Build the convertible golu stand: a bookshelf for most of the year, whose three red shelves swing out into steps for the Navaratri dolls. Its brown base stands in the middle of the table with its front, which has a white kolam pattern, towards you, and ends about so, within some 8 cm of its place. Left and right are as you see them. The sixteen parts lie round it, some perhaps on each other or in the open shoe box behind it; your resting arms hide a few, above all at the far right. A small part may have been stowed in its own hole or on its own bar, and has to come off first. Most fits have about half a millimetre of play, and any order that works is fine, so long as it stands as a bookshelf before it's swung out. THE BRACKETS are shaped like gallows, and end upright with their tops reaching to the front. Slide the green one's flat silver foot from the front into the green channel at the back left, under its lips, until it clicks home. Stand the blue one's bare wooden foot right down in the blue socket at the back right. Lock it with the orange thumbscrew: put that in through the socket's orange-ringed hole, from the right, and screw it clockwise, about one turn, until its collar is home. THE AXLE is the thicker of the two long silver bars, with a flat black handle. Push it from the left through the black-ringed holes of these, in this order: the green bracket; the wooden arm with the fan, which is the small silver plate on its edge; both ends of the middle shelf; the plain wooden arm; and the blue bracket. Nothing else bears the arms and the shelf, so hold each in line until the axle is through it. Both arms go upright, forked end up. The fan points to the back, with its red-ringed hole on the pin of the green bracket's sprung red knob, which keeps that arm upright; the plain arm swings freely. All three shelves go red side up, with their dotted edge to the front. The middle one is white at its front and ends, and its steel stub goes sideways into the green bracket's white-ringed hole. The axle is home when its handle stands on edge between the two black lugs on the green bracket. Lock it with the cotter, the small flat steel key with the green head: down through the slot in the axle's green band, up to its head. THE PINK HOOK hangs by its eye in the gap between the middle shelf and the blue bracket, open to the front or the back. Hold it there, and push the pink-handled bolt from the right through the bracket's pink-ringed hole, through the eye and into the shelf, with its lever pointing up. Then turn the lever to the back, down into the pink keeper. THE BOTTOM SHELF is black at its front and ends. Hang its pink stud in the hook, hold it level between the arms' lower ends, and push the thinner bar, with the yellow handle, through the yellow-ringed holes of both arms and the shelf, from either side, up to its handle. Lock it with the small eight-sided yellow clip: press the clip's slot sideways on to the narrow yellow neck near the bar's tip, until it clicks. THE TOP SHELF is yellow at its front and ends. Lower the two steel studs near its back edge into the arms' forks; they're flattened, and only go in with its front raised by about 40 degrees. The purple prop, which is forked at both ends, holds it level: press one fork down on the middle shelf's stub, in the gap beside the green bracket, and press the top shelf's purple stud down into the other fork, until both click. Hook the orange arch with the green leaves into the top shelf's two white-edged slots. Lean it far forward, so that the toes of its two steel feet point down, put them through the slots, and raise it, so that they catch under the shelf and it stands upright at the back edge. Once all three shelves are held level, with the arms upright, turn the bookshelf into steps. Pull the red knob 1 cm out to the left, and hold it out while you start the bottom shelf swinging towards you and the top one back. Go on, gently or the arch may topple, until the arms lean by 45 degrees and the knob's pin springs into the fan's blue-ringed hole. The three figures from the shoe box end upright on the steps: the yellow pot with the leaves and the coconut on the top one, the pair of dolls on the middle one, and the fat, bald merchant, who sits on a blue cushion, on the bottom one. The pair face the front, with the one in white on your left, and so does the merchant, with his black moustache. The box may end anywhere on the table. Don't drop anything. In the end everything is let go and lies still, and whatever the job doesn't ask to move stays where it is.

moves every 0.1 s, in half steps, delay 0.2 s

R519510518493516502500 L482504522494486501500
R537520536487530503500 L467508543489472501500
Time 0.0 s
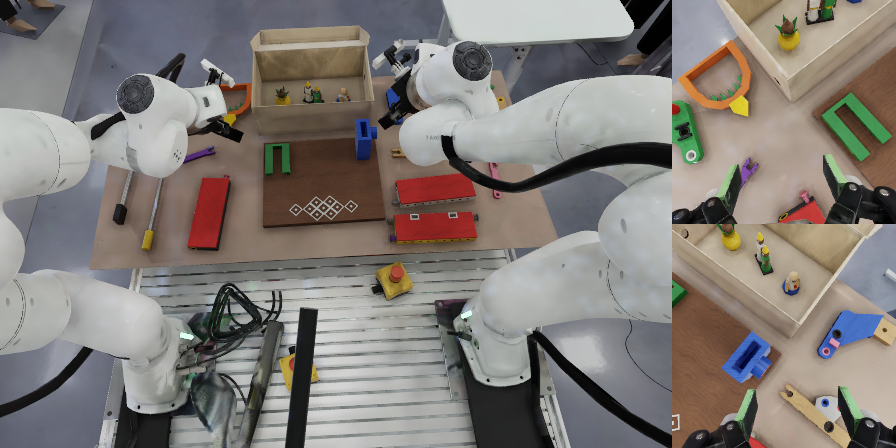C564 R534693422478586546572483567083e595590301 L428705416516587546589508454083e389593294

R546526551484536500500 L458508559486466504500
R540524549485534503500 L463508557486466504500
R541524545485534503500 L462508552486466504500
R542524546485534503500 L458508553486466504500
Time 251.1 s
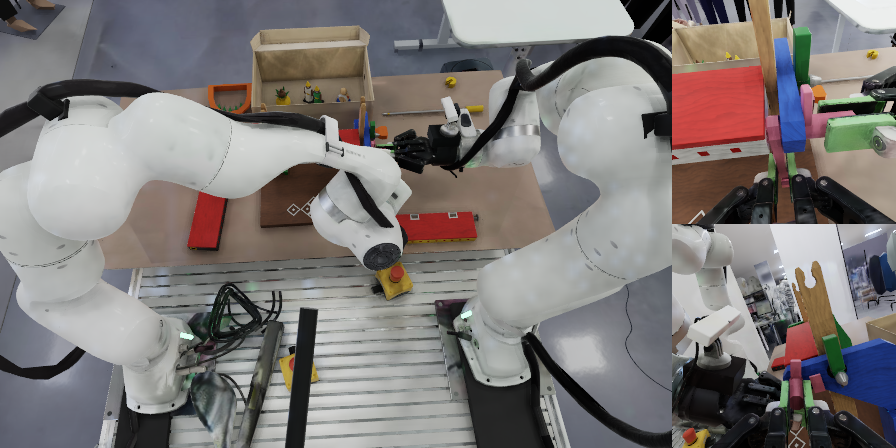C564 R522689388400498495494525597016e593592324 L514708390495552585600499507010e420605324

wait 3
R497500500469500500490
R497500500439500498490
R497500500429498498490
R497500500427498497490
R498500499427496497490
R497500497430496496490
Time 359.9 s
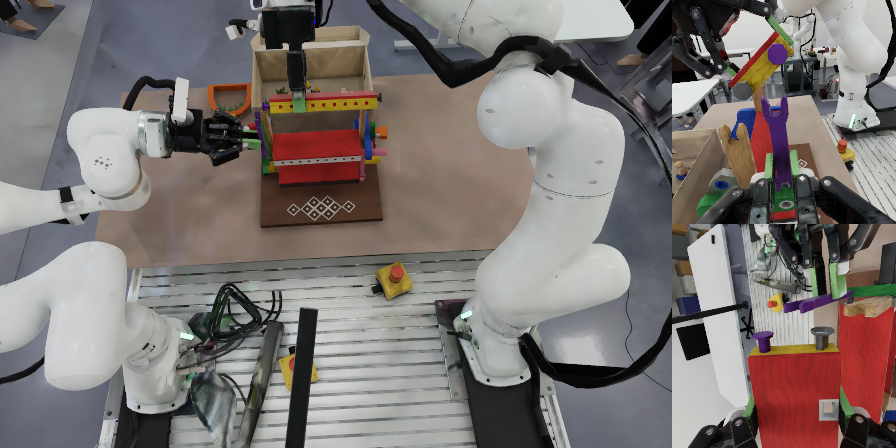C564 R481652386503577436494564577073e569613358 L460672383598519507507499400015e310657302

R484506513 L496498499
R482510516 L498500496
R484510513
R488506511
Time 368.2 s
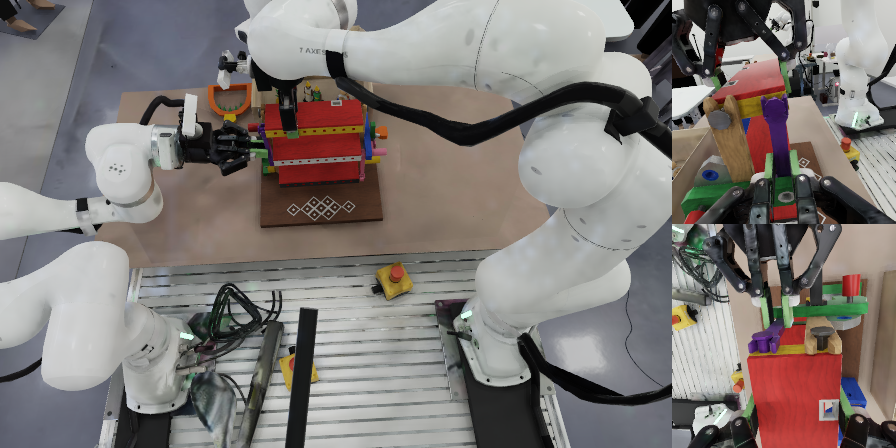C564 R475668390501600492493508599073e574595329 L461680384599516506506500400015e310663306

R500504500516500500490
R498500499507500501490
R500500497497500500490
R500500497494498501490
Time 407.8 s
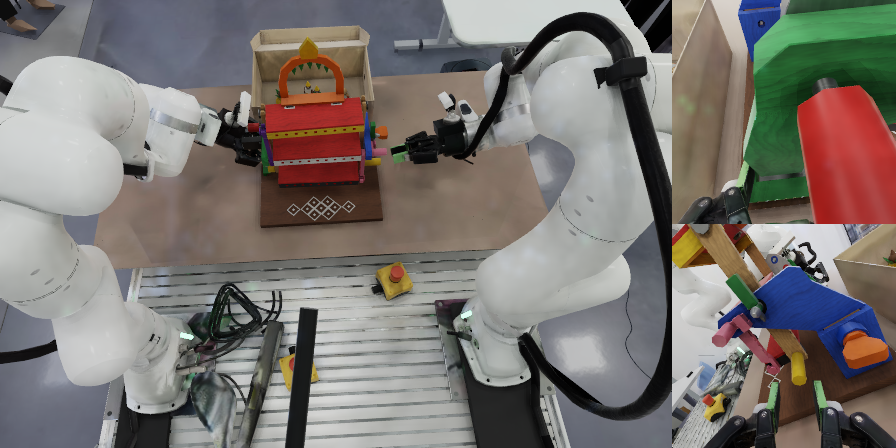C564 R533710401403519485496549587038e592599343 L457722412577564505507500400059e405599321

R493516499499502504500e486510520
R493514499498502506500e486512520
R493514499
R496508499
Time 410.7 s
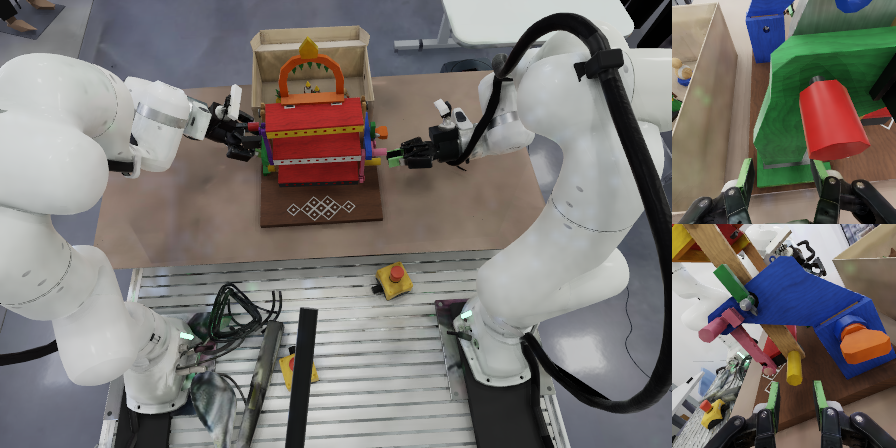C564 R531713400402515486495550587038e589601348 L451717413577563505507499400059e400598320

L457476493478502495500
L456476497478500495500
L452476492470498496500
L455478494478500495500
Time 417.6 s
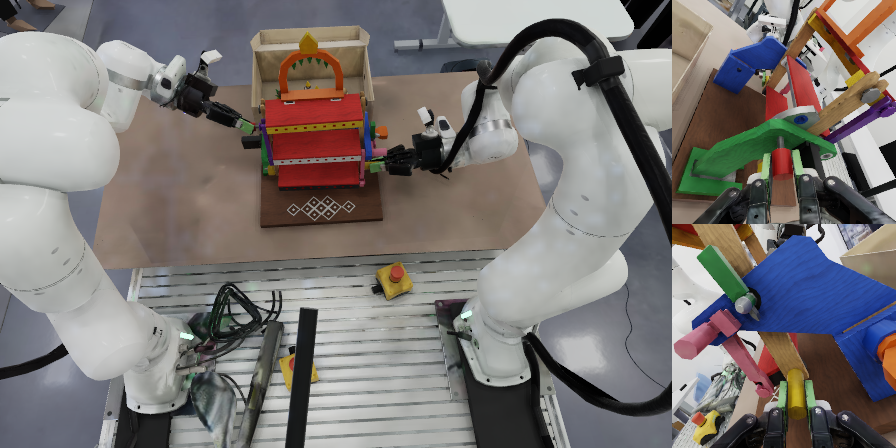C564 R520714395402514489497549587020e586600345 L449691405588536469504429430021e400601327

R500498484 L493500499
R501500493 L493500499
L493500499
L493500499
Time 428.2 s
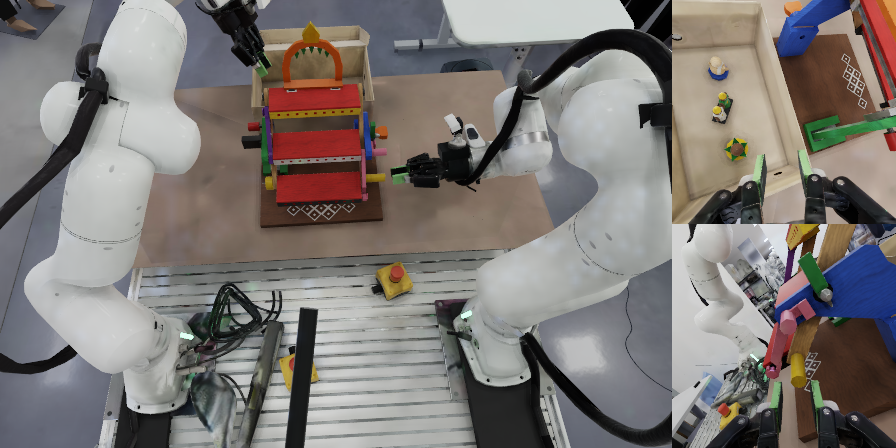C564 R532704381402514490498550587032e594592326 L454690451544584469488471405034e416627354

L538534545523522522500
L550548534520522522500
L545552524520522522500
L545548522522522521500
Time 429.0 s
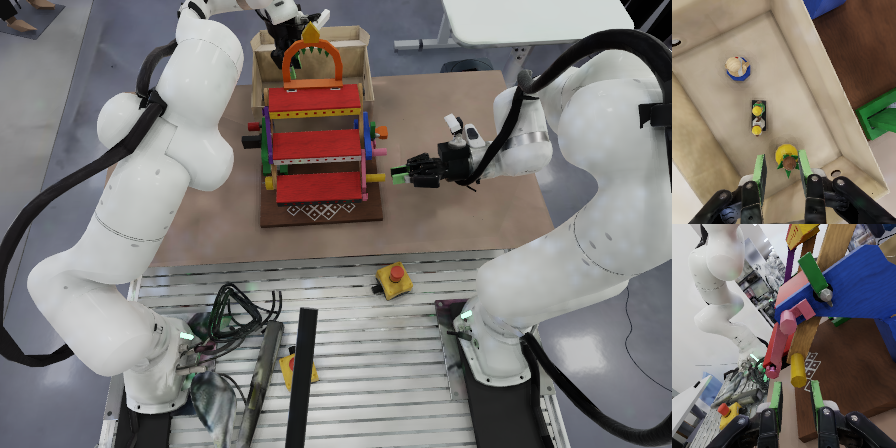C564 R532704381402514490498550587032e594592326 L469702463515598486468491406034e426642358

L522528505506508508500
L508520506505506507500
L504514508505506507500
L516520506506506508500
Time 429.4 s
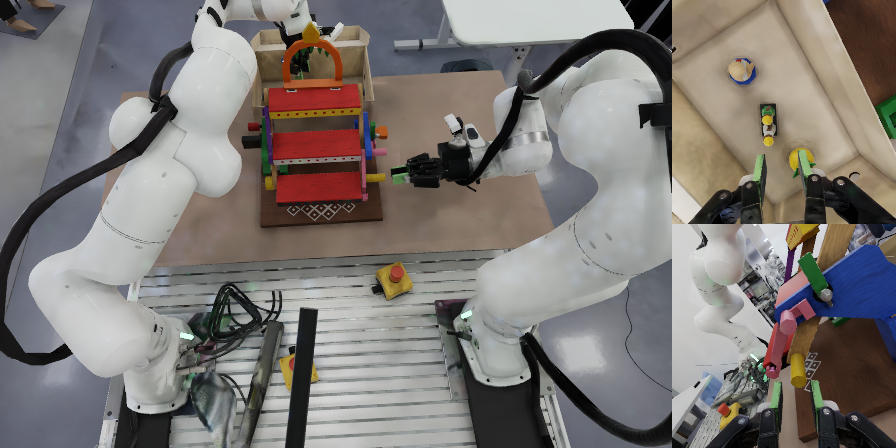C564 R532704381402514490498550587032e594592326 L474707465507599492462495408034e429644357

L515522504506504505500
L506516505505504504500
L503514503503506505500
L507514501503506505500
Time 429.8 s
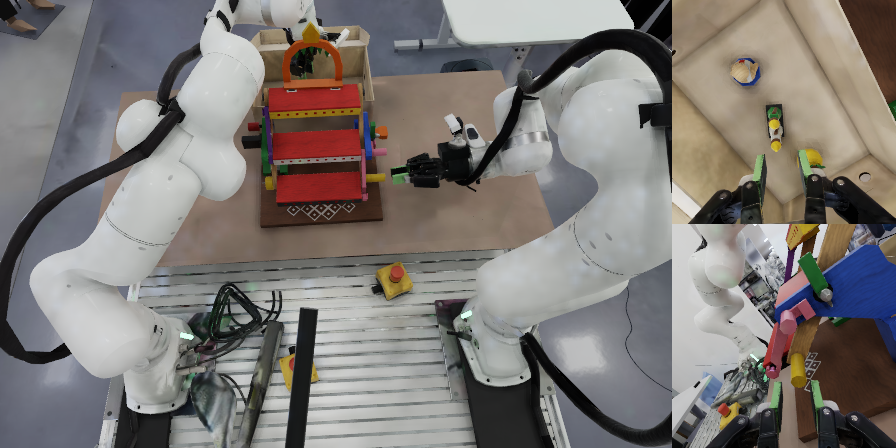C564 R532704381402514490498550587032e594592326 L477710466503600497459498409034e431646357

L509516505503504505500
L505514504
L499508502
L496504499
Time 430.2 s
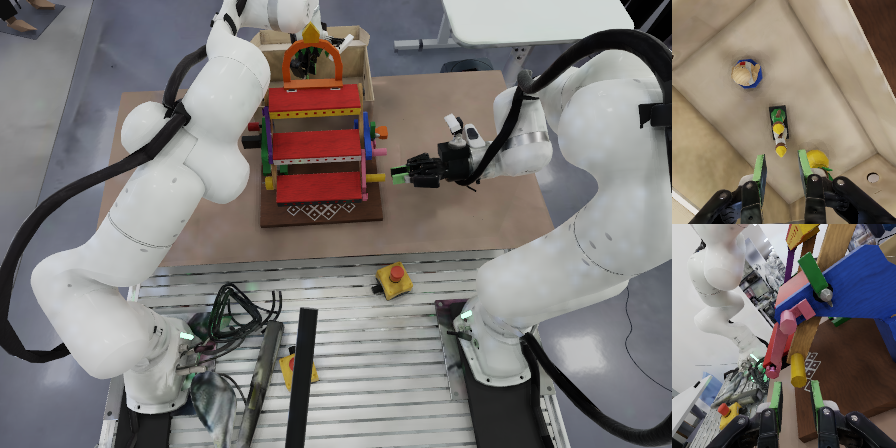C564 R532704381402514490498550587032e594592326 L479711467501600499456500410034e433647356

L497504497
L500504497
L500504497
hold
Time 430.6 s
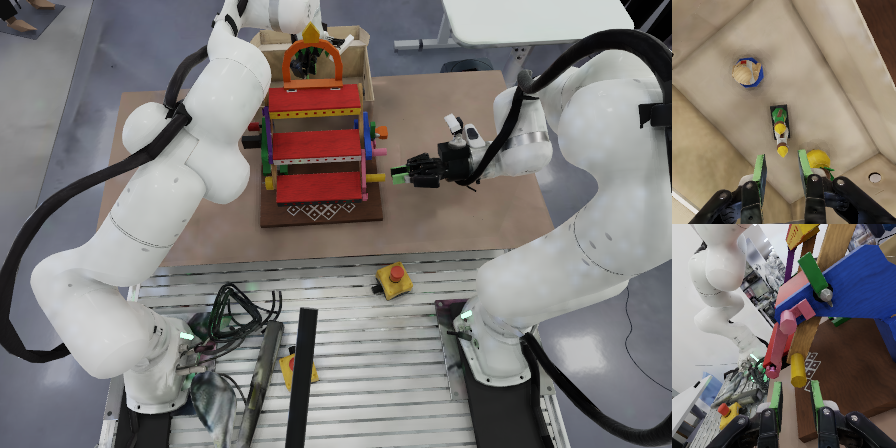C564 R532704381402514490498550587032e594592326 L478712467500600500456500410034e433648356

hold
hold
hold
hold
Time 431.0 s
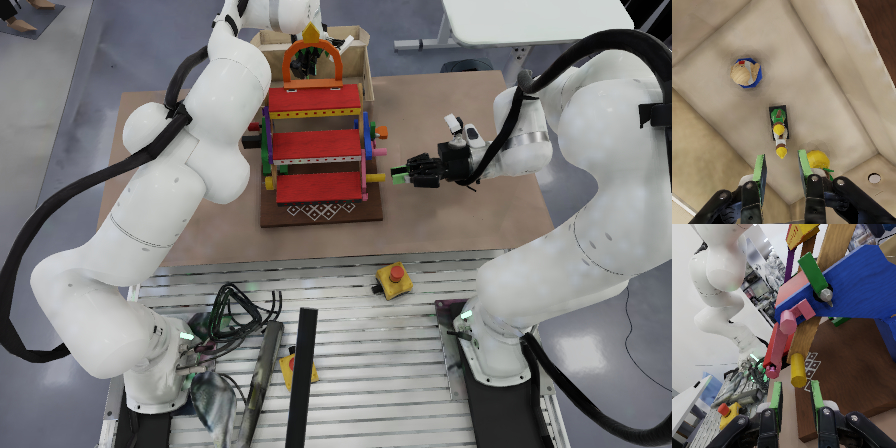C564 R532704381402514490498550587032e594592326 L478712467500600499456499410034e433648357

L497524500
L497542500
L499544502503500500500
L502532501
L498520499
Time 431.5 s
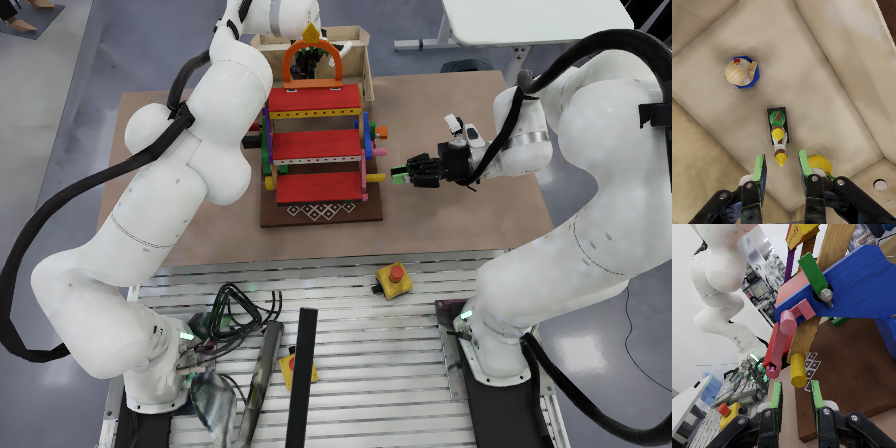C564 R532704381402514490498550587032e594592326 L478718467500600499456499410034e433648356

L496520499
L497518500
L501512498
L503512500
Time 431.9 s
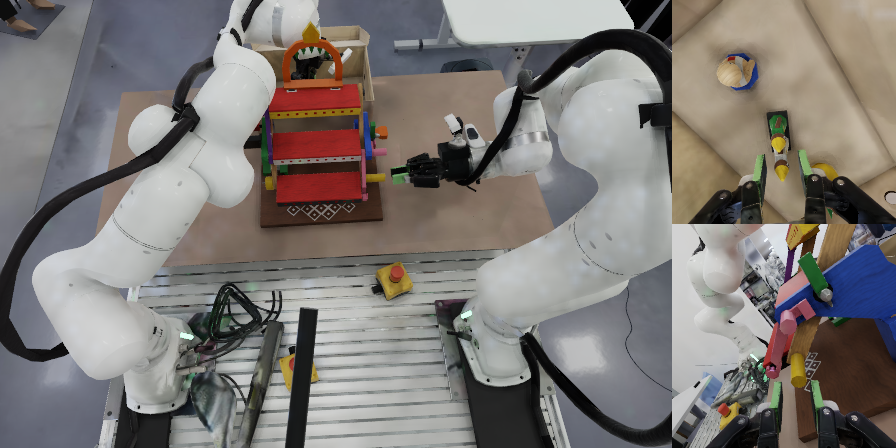C564 R532704381402514490498550587032e594592326 L477722467500600499456500410034e435648355

L500512500
L500516500
L500516500
L500508500502500501466
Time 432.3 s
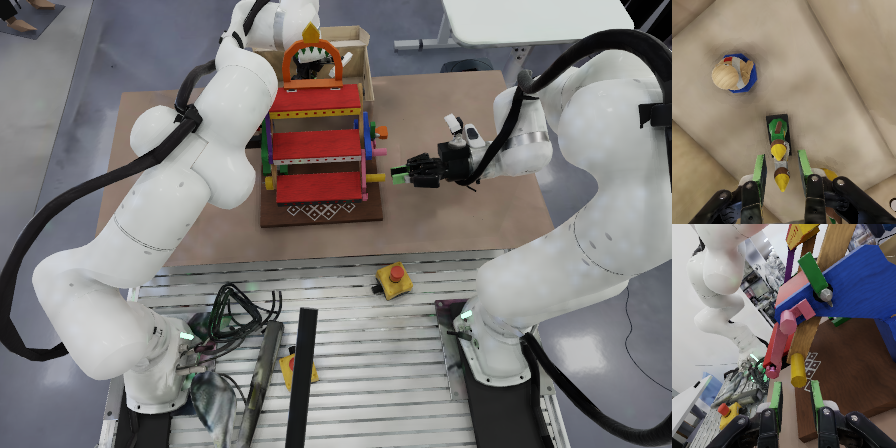C564 R532704381402514490498550587032e594592326 L478725467500600500456500410034e436649355

L500504500502500501466
L500500500502500501469
L498500499502500501478
L497500500502500501484
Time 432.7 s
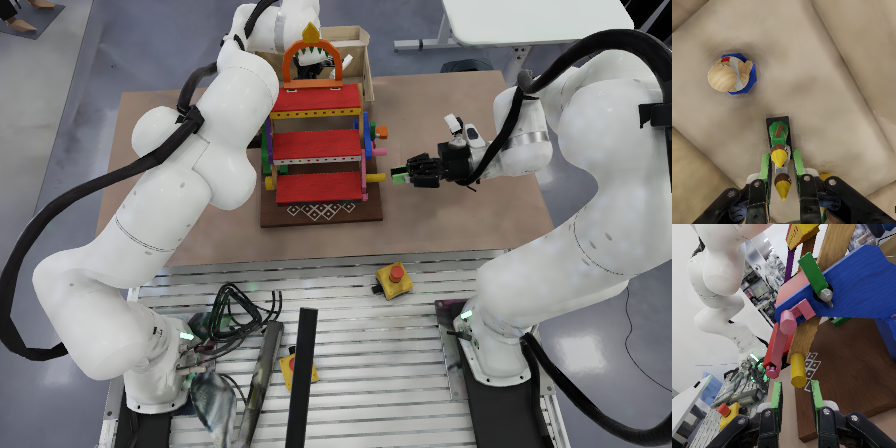C564 R532704381402514490498550587032e594592326 L478727467500600500456500410019e436649355

L497500500500500500485e496496502
L497500500500500500485
hold
hold
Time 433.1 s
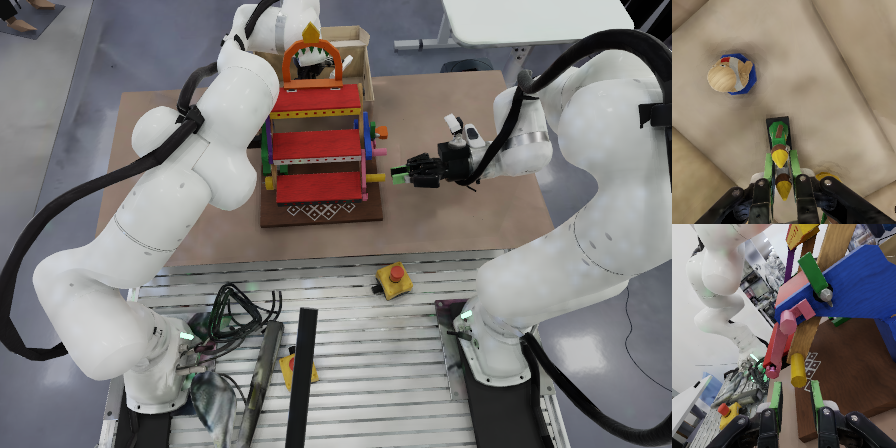C564 R532704381402514490498550587032e594592326 L478726467500600500456500410016e436649354

hold
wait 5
L502452501
L502406501
L498380499
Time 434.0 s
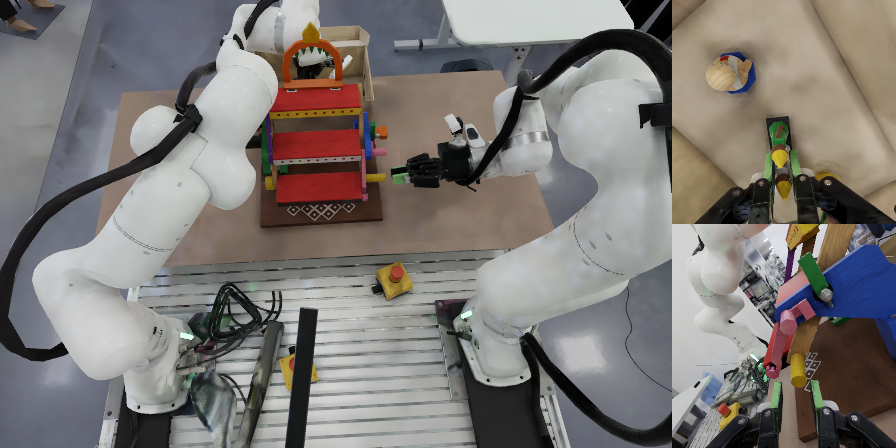C564 R532704381402514490498550587032e594592326 L478726467500600500456500410016e435648355

L496398499
L491420498e467510527
L485416496499498502490e465508526
L459414484499494502490e480448486
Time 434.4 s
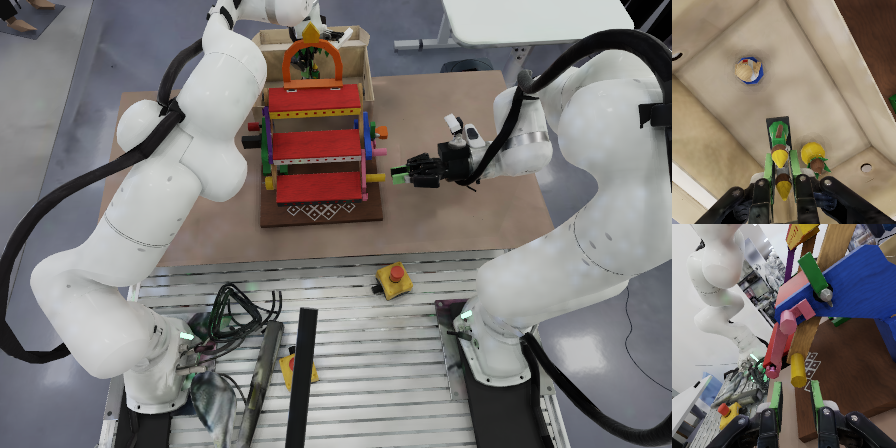C564 R532704381402514490498550587032e594592326 L478704467500600500456500410016e431644356

L441422474497490500490
L431434464498490499490
L431434461500490500490
L429434464502488501490
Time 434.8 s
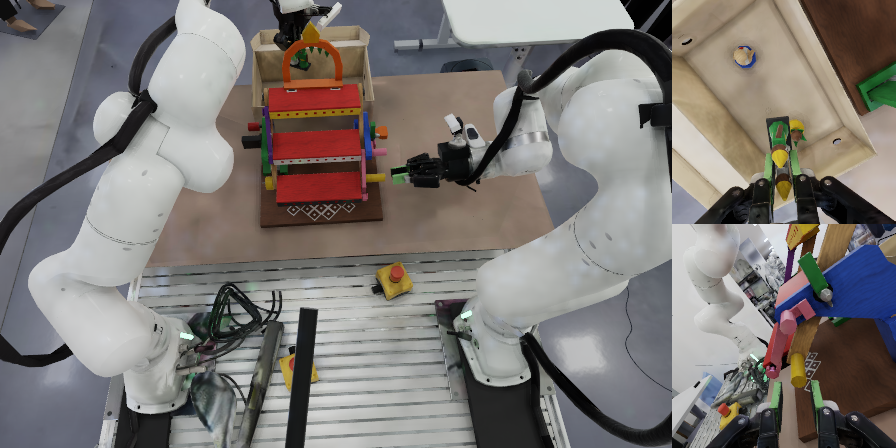C564 R532704381402514490498550587032e594592326 L469687464500600499461499408016e427635353

L427434465500488500490
L434434461500488500490
L436436452499488502490
L449438436500488503490e449432436
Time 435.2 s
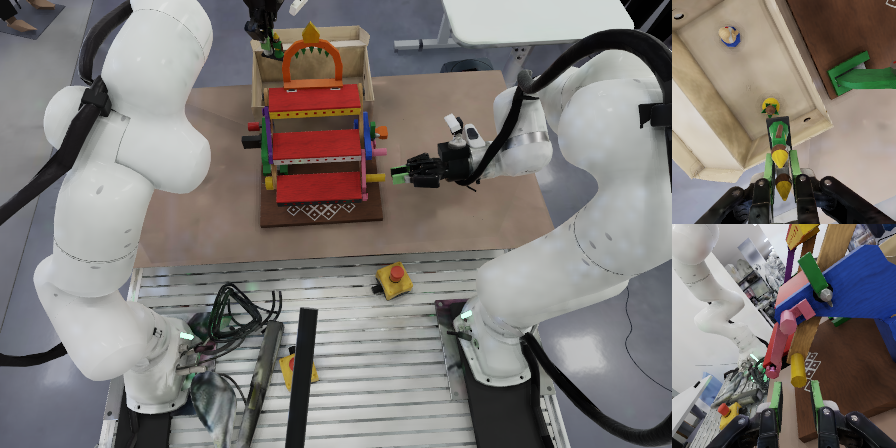C564 R532704381402514490498550587032e594592326 L454673456500600500469500405016e422618341

L457440427500488500490e440430429
L472452427501490498490
L483468433500490500490
L495478441500492503490
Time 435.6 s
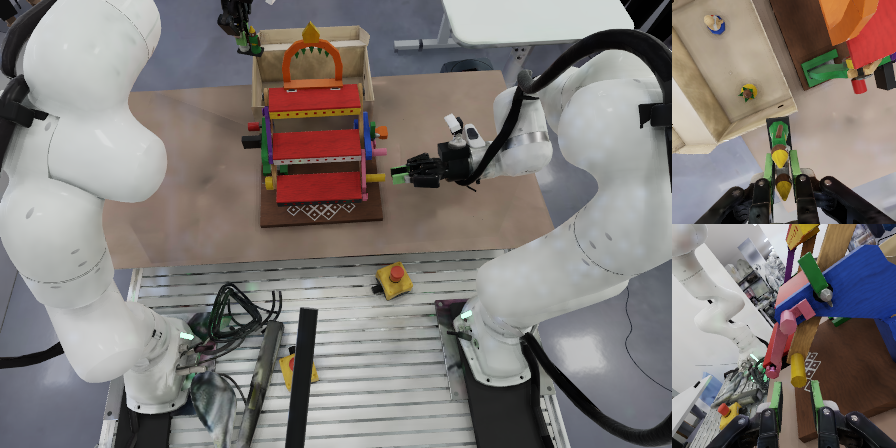C564 R532704381402514490498550587032e594592326 L444660443500600499477499403016e413605329

L500478438502492501490
L500476435501490498490
L504482433500492500490
L514488436500492500490
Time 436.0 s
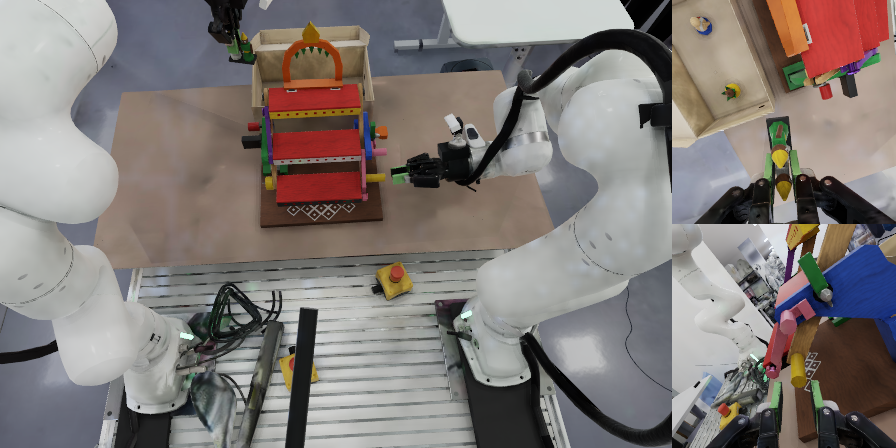C564 R532704381402514490498550587032e594592326 L443654430499600499483499401016e403598318

L520492436502490501490
L521492437502490501490
L520494439500492500490
L524498440500492500490
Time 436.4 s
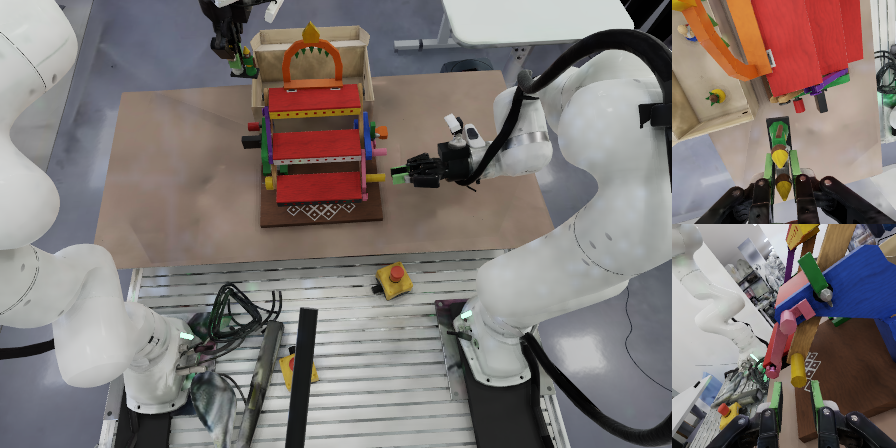C564 R532704381402514490498550587032e594592326 L447652416499600500489500401016e392595310

L527498437500492500490
L528498438500492500490e477496471
L526498441500490500490e483498470
L526500444500490500490
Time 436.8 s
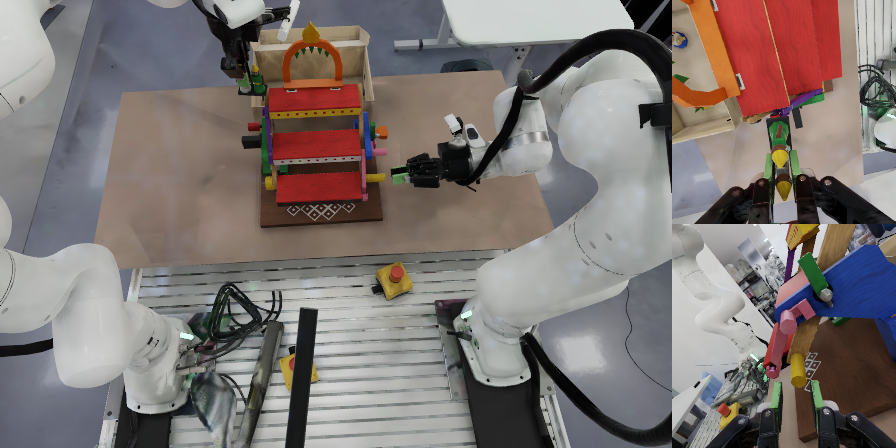C564 R532704381402514490498550587032e594592326 L453651403499600500494500400016e384594305

L535508446501492498490
L537518450500492500490
L536522460500494500490
L536532478500494500490
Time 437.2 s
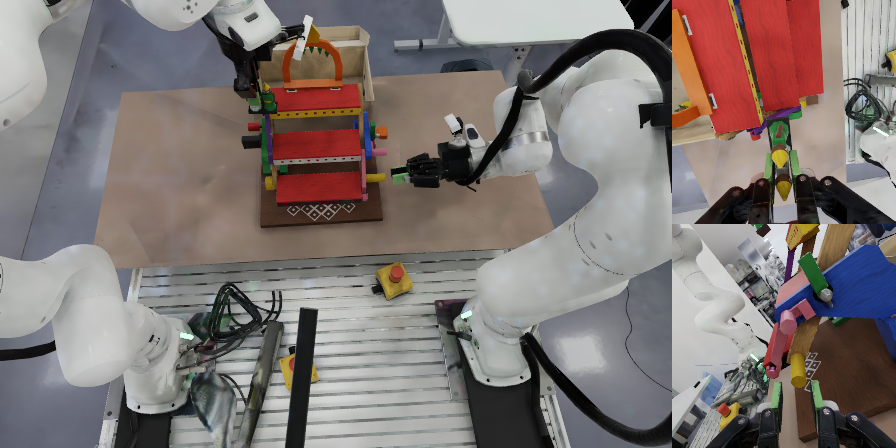C564 R532704381402514490498550587032e594592326 L460652391499600500500500400016e381593301

L538544492500494497490
L532542496
L533542504
L527534512500498500490
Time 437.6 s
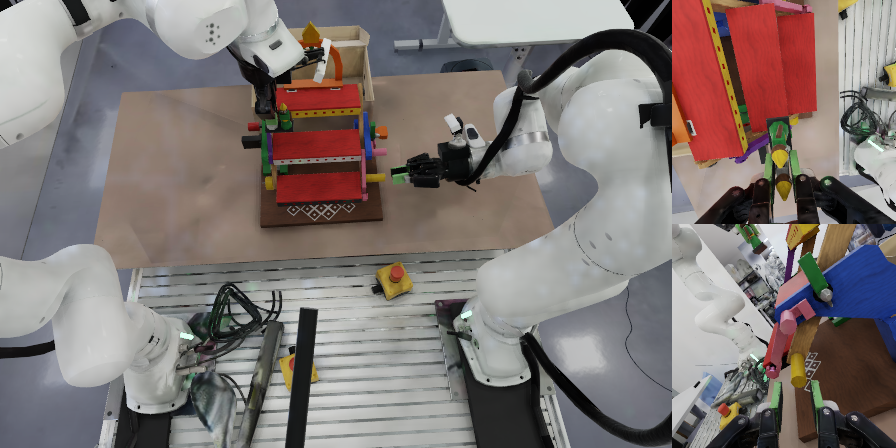C564 R532704381402514490498550587032e594592326 L467659386499600500503500400016e383593300

L528542513
L518526510
L512514507
L509512508498496499490
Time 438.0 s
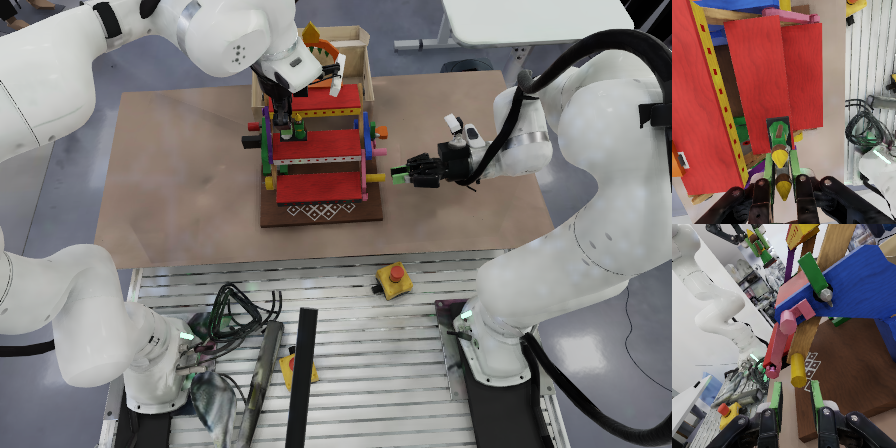C564 R532704381402514490498550587032e594592326 L473667387499600500503500400016e387593302

L514520509
L514520509
L510512506
L506510505
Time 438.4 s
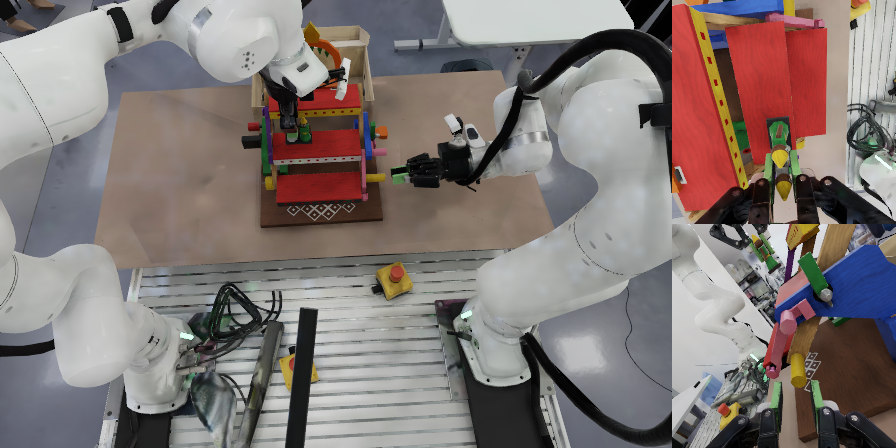C564 R532704381402514490498550587032e594592326 L475671388499600500505500400016e389593303

L508512506
L509514508
L508510506
L503504505
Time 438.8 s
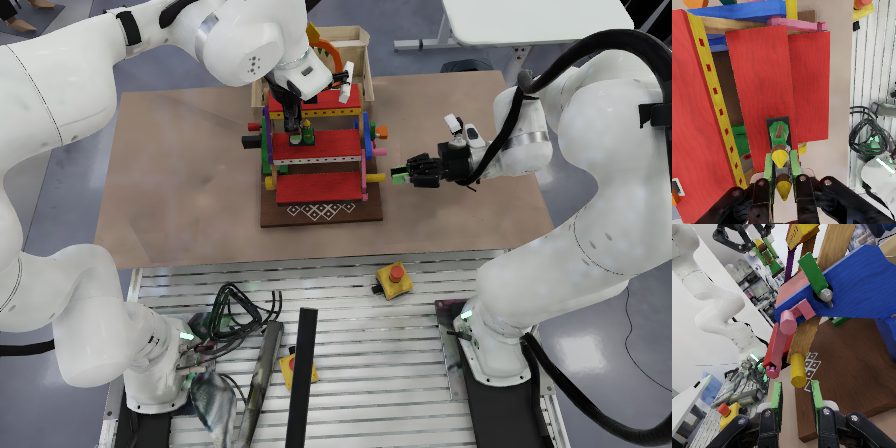C564 R532704381402514490498550587032e594592326 L477673388499600500505500400016e391593304

hold
hold
hold
hold
hold
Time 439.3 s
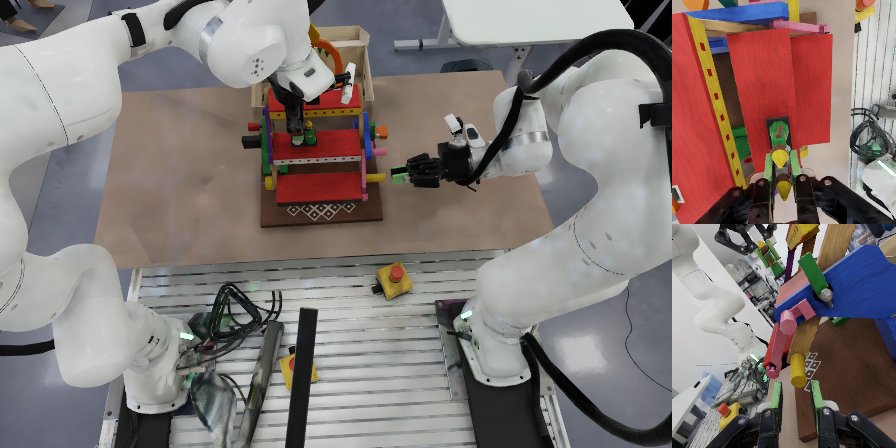C564 R532704381402514490498550587032e594592326 L477674389499600500505500400016e392593305

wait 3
L500506500
L500512500
L502512501
L503512500
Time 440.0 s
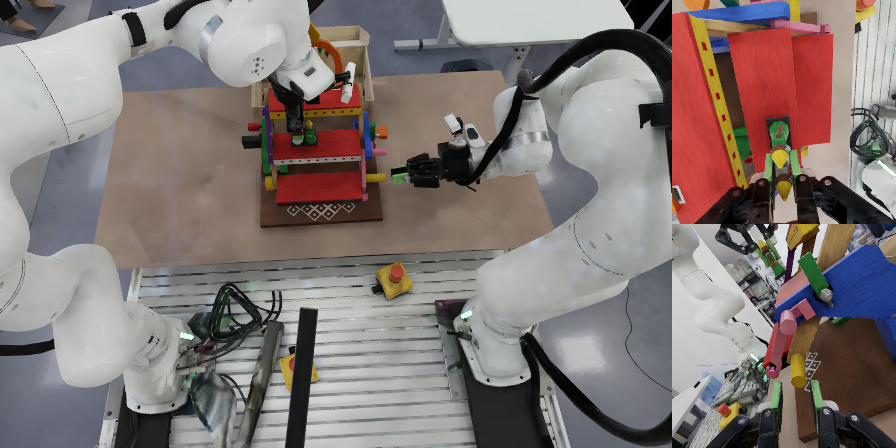C564 R532704381402514490498550587032e594592326 L477675389499600499505499400016e392593305

L502512501
L502510501
L502510501
L502512501
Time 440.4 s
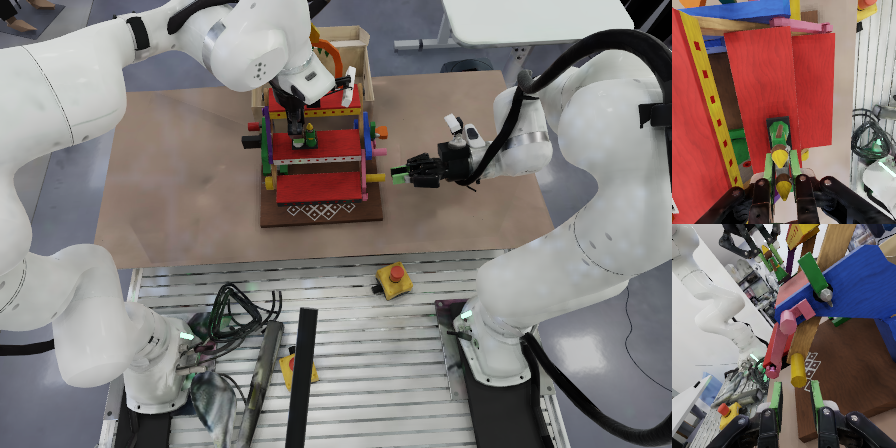C564 R532704381402514490498550587032e594592326 L478677389499600499505499400016e393594305

L500512500
L502512501500498500490
L502512501
L502510501
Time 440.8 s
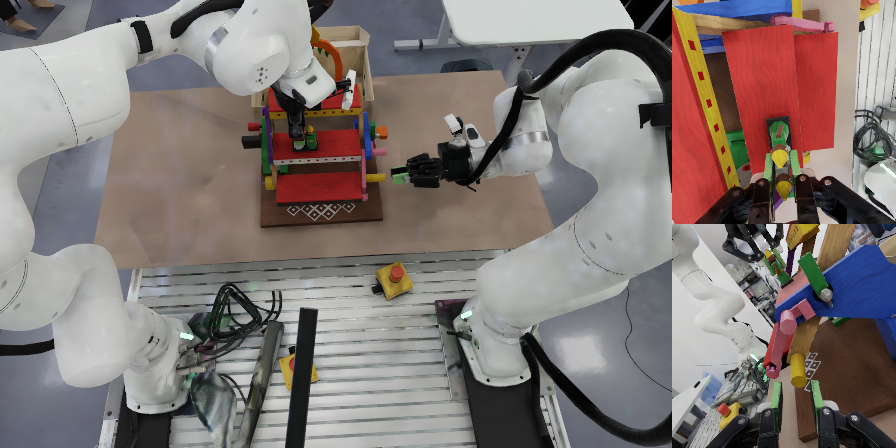C564 R532704381402514490498550587032e594592326 L478679389499600499505499400016e393594305

L502506501
L500500500
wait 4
L500500500500500500514
L500500500500500500514
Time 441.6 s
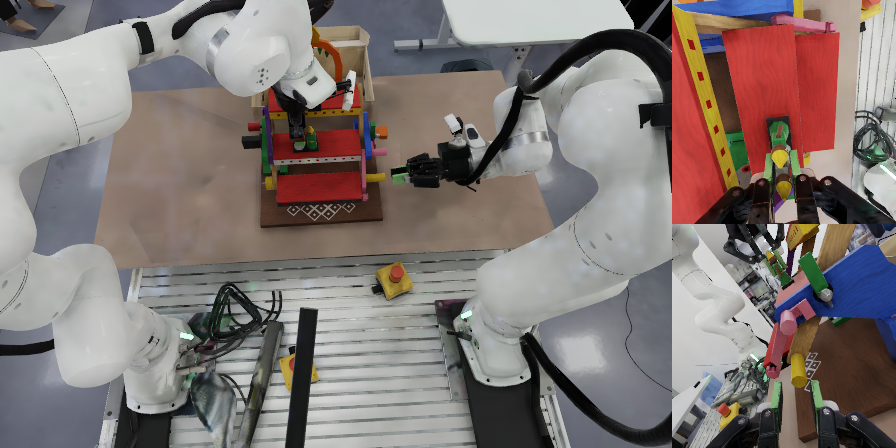C564 R532704381402514490498550587032e594592326 L478680389499600499506499400016e394594306

L500500500500500500514
L500500500500500500507
hold
hold
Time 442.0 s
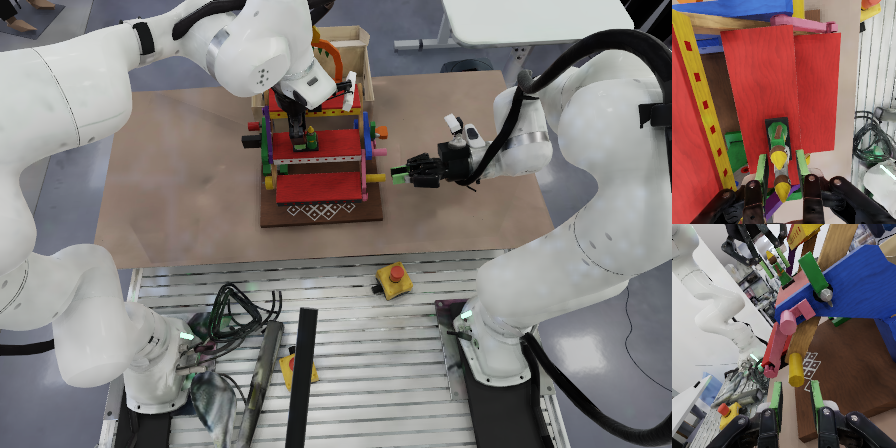C564 R532704381402514490498550587032e594592326 L478680389499600499506499400030e394594306

hold
hold
hold
hold
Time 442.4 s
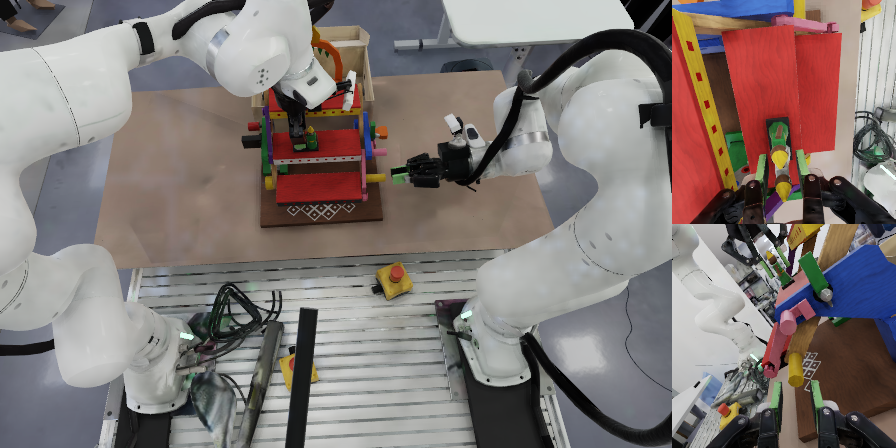C564 R532704381402514490498550587032e594592326 L478680389499600499506499400030e394594306

hold
L500470500
L500440500
L486412504
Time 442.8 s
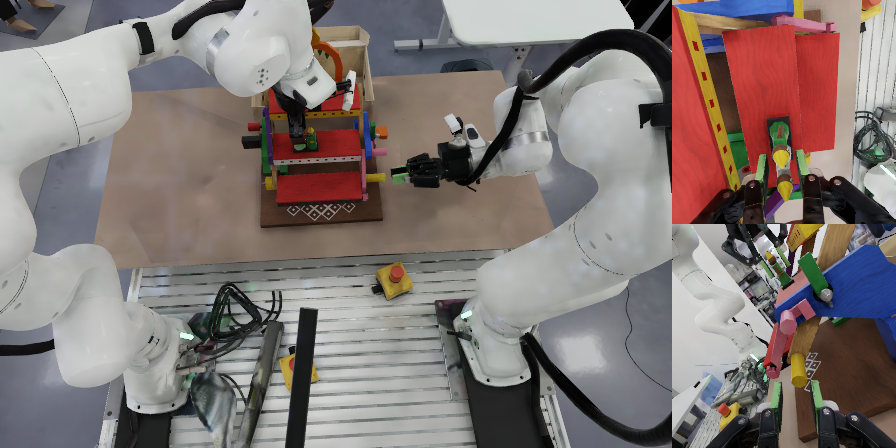C564 R532704381402514490498550587032e594592326 L478679389499600499506499400030e393594305

L473412511499498502500
L447422529499494504510
L431428542498492506510
L433456549499492504513
